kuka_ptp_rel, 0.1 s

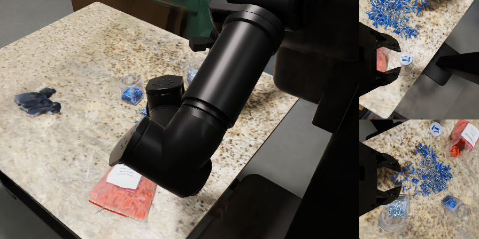R joints -46 -42 78 -111 -74 65 -25, 301 -98 81, 13 21 -97, 84 -54 0, 56. L joints 7 65 -42 -126 -47 -2 -69, 165 224 85, -12 -8 -99, -59 81 0, 56. Camera -206 730 898, 43 -56 -71, -79 -61 0

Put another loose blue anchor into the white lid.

END
